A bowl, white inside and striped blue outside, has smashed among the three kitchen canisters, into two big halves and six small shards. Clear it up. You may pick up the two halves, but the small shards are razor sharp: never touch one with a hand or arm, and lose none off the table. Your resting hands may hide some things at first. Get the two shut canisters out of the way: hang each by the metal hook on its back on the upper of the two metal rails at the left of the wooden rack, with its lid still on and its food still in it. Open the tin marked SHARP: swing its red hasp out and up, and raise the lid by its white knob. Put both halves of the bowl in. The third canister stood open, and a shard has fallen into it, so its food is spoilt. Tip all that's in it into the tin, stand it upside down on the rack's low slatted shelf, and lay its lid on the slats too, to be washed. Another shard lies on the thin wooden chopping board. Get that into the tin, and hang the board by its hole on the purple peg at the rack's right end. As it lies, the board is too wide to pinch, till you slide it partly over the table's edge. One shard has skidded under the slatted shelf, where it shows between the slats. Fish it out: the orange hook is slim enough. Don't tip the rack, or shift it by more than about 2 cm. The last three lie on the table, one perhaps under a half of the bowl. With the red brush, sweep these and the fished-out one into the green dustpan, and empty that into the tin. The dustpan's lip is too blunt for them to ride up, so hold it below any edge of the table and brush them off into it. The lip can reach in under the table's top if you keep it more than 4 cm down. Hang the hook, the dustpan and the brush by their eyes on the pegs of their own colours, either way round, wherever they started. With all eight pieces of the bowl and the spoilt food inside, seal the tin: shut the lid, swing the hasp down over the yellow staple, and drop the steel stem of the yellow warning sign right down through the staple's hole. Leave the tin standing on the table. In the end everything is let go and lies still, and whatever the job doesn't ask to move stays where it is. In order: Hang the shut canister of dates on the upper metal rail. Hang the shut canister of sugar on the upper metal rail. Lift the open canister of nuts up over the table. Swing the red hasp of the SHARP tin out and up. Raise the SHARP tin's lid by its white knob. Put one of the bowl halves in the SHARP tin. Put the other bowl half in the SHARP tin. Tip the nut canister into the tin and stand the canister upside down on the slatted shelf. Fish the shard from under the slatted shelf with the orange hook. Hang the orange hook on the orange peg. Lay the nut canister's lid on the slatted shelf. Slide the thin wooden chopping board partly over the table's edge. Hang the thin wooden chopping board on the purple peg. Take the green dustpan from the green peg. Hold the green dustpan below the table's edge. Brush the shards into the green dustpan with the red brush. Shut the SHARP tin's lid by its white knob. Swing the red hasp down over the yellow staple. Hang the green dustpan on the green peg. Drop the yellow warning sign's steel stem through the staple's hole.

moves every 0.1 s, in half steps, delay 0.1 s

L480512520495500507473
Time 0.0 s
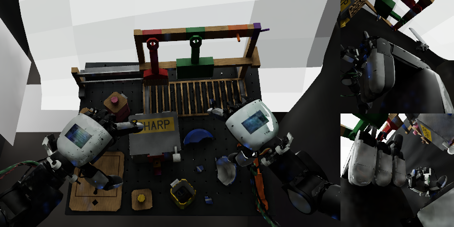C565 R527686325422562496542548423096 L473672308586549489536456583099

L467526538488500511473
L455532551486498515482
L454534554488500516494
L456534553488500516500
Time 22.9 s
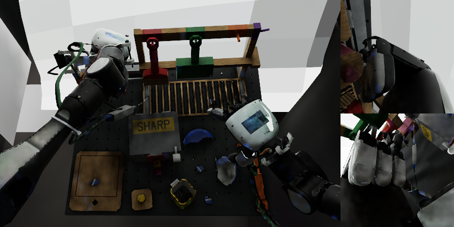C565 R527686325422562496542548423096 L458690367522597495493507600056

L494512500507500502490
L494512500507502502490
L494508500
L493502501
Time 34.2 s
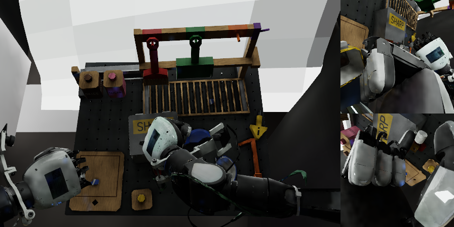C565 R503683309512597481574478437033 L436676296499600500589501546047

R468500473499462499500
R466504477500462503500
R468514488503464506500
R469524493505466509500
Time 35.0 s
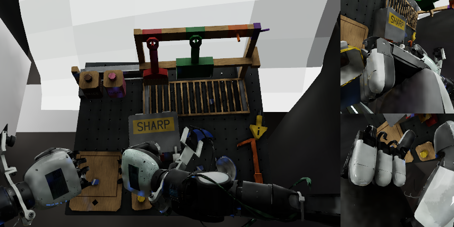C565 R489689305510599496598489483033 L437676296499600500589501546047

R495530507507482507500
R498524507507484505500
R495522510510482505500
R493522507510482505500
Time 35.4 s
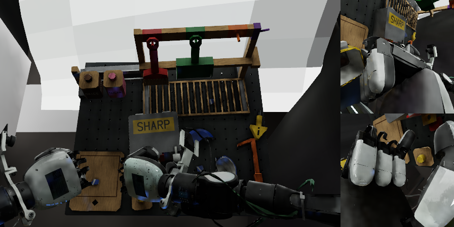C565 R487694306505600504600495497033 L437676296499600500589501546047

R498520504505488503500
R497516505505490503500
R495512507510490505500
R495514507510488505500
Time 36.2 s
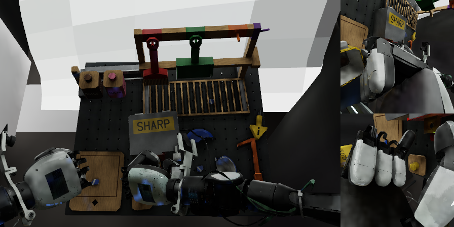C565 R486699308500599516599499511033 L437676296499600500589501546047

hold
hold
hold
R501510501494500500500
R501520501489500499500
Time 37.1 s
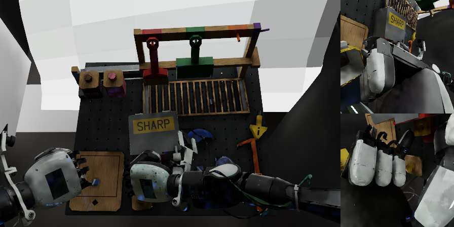C565 R487705308501600504599499511033 L437676296499600500589501546047

R499514501492500500500
R497514503492500500500
R497514500492500500500
R497510500494498500500
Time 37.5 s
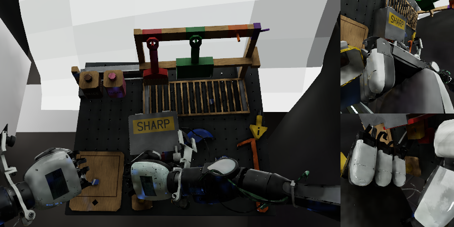C565 R487708309501600497599499511033 L437676296499600500589501546047

R497504500
hold
hold
hold
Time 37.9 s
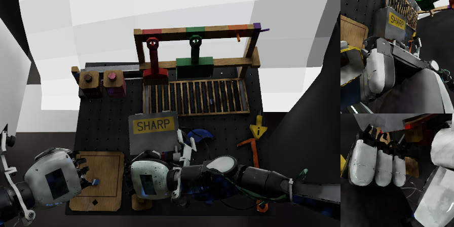C565 R487708309502600496599499511033 L437676296499600500589501546046

R499500499500500500469
R499500499500500500469
R499500499500500500484
R499500499500500500487
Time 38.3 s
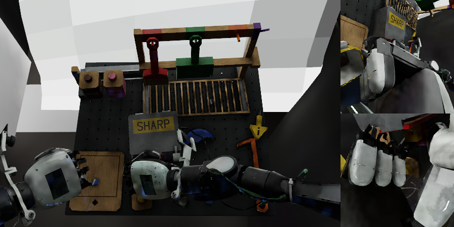C565 R487709309502600496599499511017 L437676296499600500589501546046

R499500499500500500487
R499500499500500500487
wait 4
R499490484492500500490
R503482470482500498490
R503472470480498499490
R501468475483496499490
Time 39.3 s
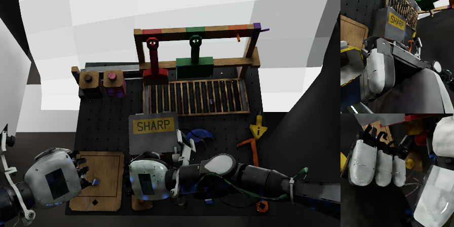C565 R487706305503599485599499510017 L437676296499600500589501546046

R501466480483498499490
R502464485483498499490
R502466490486498499490
R502468493489498499490
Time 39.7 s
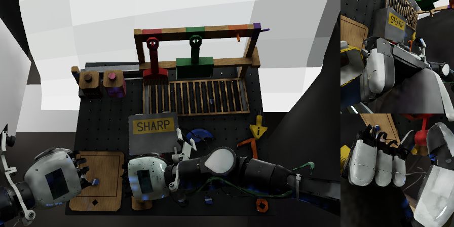C565 R487700301504596472599499510017 L437676296499600500589501546046

R503482497494498500490
R503492500
hold
hold
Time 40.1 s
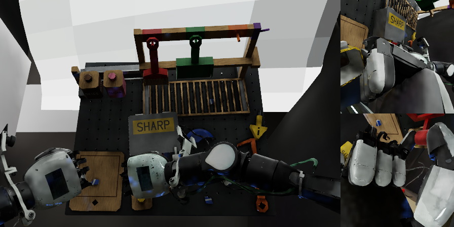C565 R487698300504595469599499511017 L437676296499600500589501546046

R500498500500500500520
R500498500500500500520
R501498501500500500513
R501500501500500500510
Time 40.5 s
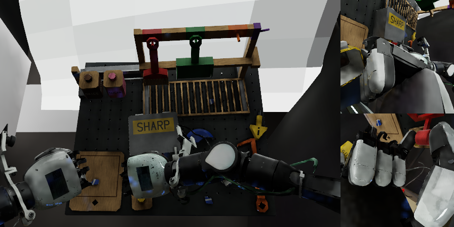C565 R487698300504595469599499511024 L437676296499600500589501546046

R501500501500500500507
R501500501500500500506
R503500500500500500505
R503500500500500500505
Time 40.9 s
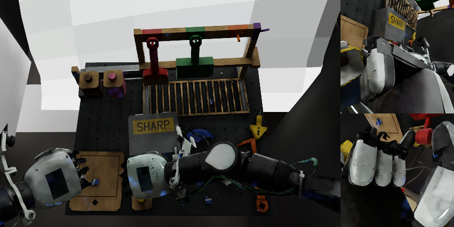C565 R487698300505595469599499512027 L437676296499600500589501546046

R502470509501498501500
R505438517504496504500
R511450512512494511500
R519482497513492515500
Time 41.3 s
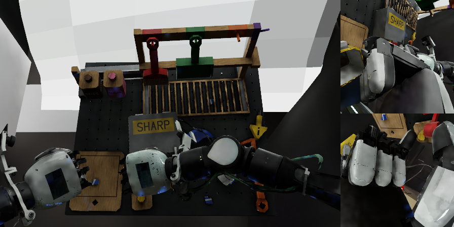C565 R486689303501597475599503516027 L437676296499600500589501546046

R524502481509496513500
R524502484511498515500
R523496490512500516500
R524494494511504515500
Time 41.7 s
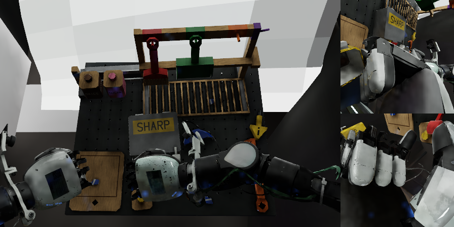C565 R489689301491598485597512521027 L437676296499600500589501546046

R525492501512508513500
R525492504515508514500
R526492509515510514500
R528494513515514511500
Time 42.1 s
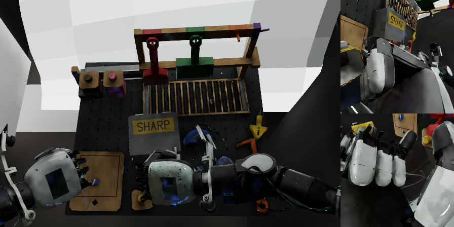C565 R493686302479598499596520519027 L437676296499600500589501546046

R527498519515516508500
R524502518512514505500
R519504512508510503500
R516504512507508502500
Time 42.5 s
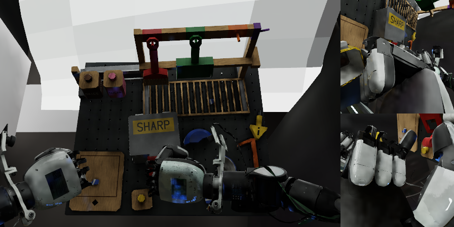C565 R497685306475596512596523513027 L437676296499600500589501546046

R514504509506508500500
R514504509504508499500
R514504509504508499500
R512504511506506500500
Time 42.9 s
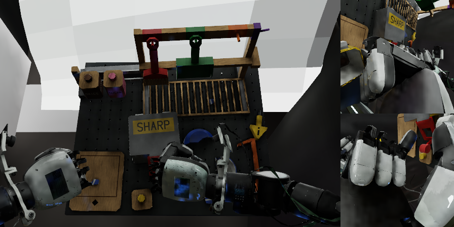C565 R499685309475595518597524510027 L437676296499600500589501546046

R512506508506506500500
R510506505
R506506500
hold
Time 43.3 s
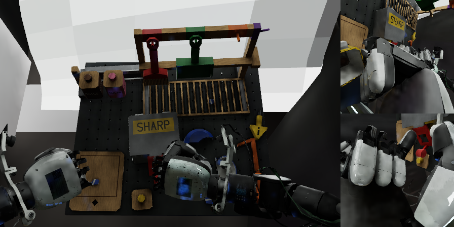C565 R500685310475594522597523508027 L437676296499600500589501546046

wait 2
R498514504
R495526507
R494530505497502500500
R494526503
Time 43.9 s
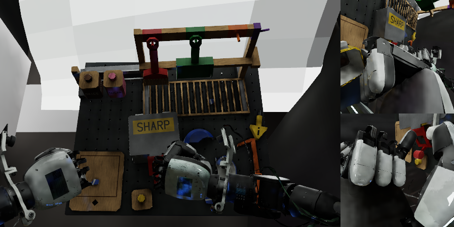C565 R500689311476595521597523507027 L437676296499600500589501546046

R494520503
R496518504
R496518504
R496516504
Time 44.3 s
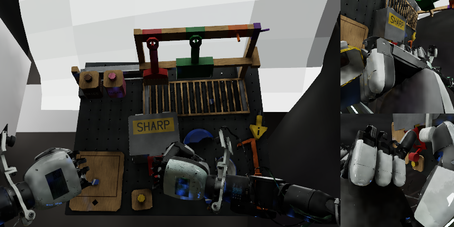C565 R499692311476595521597523507027 L437676296499600500589501546046

R496516504
R496510501
R497506500
hold
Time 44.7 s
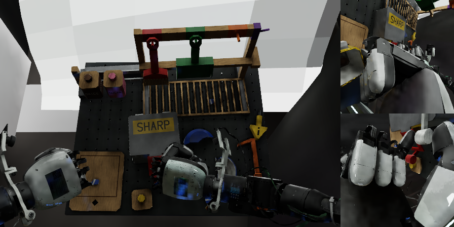C565 R499694311476595521597523507027 L437676296499600500589501546046

hold
hold
R501500501500500497471
R500500500500500497471
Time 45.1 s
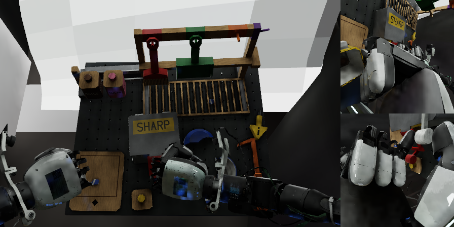C565 R499694311476595521597523507018 L437676296499600500589501546046

R500500500500500500484
R501502501500500500487
R501500501500500500487
R500500500500500500487
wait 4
R500478506493498498490
R500456508487496498490
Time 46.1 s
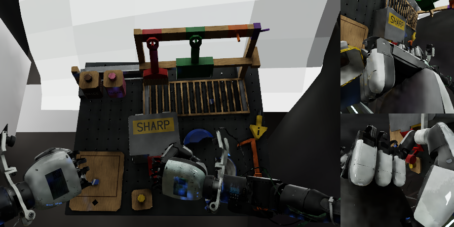C565 R499694311476596516597523506017 L437676296499600500589501546046

R501442516490496498490
R499436520493496498490
R499440525494496500490
R497444527494496500490
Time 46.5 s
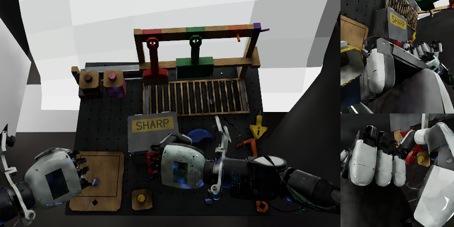C565 R499685314478597504597522506017 L437676296499600500589501546046

R498448531493496501490
R497448535493496501490
R494448538493496501490
R493448546490496501490
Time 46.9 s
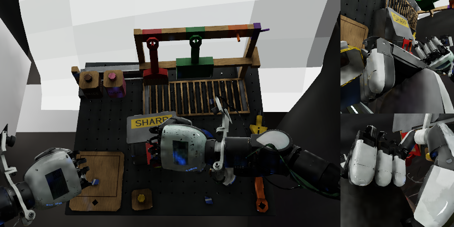C565 R498677318479598494598521506017 L437676296499600500589501546046

R493452552490496501490
R493454558490496501490
R491462559487496501490
R490466560487496501490
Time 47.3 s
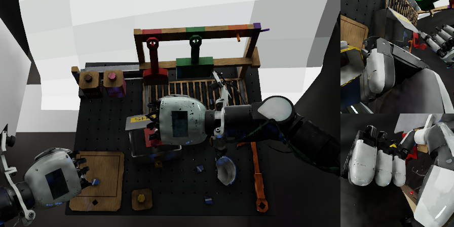C565 R498670327480596482597522507017 L437676296499600500589501546046

R489472563487496501490
R489478563487498501490
R491486562486498499490
R491490556489498499490
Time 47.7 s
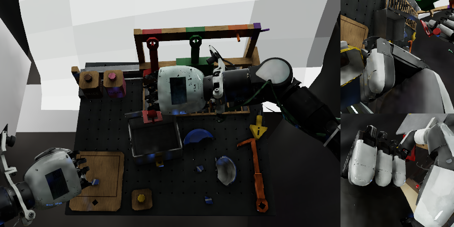C565 R496665337480594471597523507017 L437676296499600500589501546046

R492494539494498500490
R494498529494500500490
R496500528493500498490
R495502531493500498490
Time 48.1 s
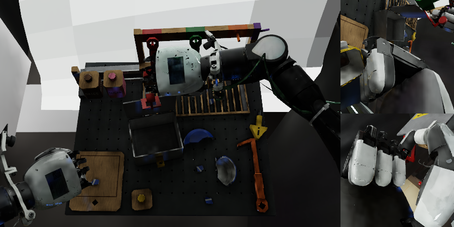C565 R495664343481592466597523508017 L437676296499600500589501546046

R496502528494500500490
R497502524494500500490
R499502514
R499504514
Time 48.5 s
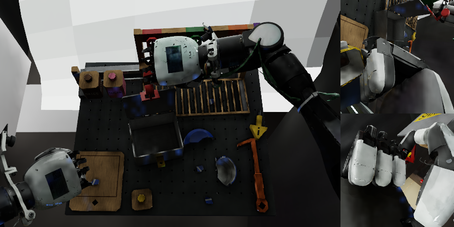C565 R495664347482591463597523508017 L437676296499600500589501546046

R499504514497500500490
R500504518494500500490
R500504518
R501504513
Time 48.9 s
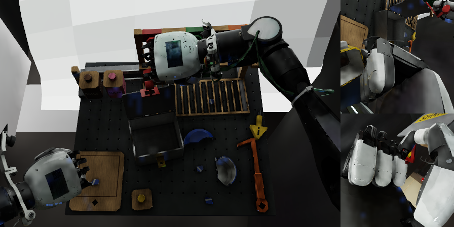C565 R494664350482590460597523508017 L437676296499600500589501546046

R500504506
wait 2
R504502502
R504502502
R503502500
hold
R501502501499500499519
R501502501499500499519
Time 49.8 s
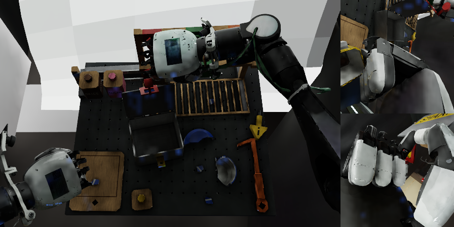C565 R494665350482590460597523508017 L437676296499600500589501546046

R501502501500500500511
R501502501500500500509
R501500499500500500506
R503500500500500500505
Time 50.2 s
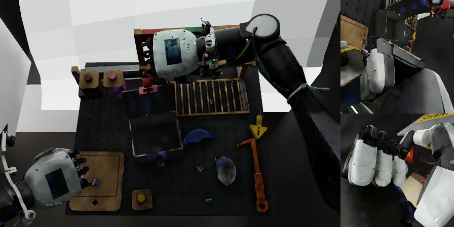C565 R494665351482590460597523507025 L437676296499600500589501546046

R500500500500500500505
R500500500500500500505
R517468501500498500505
R532438503
R540460485500496500500
R546502464500496500500
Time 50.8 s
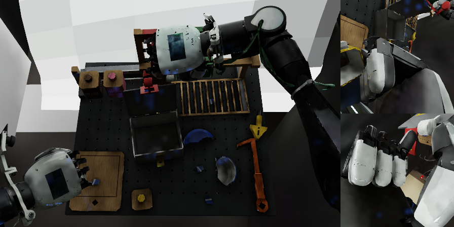C565 R498657350482590460597524508026 L437676296499600500589501546046

R548534449496496496500
R547546447496496496500
R542548451496496498500
R542552451496496498500
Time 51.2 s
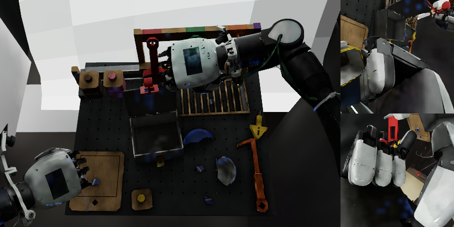C565 R505666341486589457597521512026 L437676296499600500589501546046

R530536468
R529534466496498498500
R532542461494496500500
R535550452494494500500
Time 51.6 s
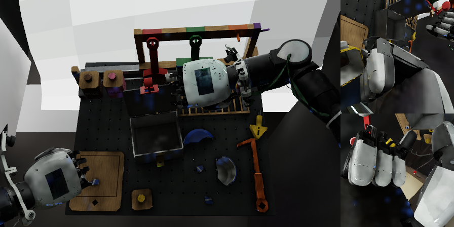C565 R510673334486588455597522513026 L437676296499600500589501546046

R532538466
R532532466496498498500
R533538459
R540548451494498500500
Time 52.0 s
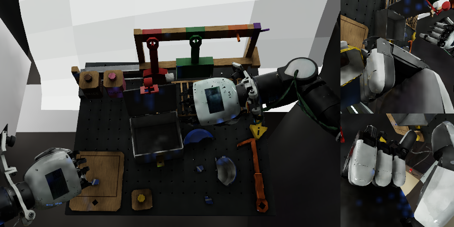C565 R516681327488588454597521515026 L437676296499600500589501546046

R533534465493500498500
R534528467
R536532460497500500500
R544540450493498498500
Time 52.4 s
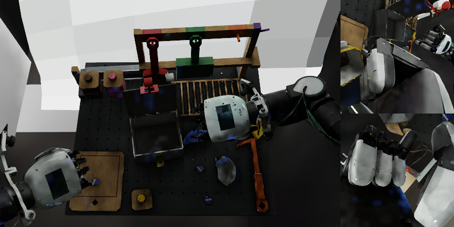C565 R522689321488587451597521514026 L437676296499600500589501546046

R535530464
R529520469
R524516470
R523512472497502500500
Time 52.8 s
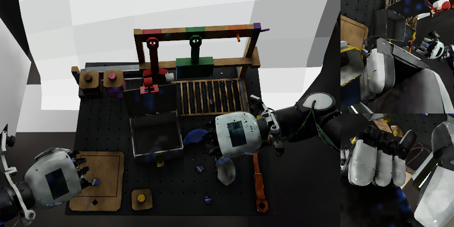C565 R528694314489586450597521515026 L437676296499600500589501546046

R523512474
R518508481
R514506485
R512506487
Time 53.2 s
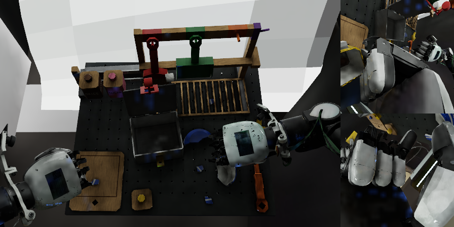C565 R532696311489585449597520514026 L437676296499600500589501546046

R509506486497500500500
R509506486
R509504486
R506502489
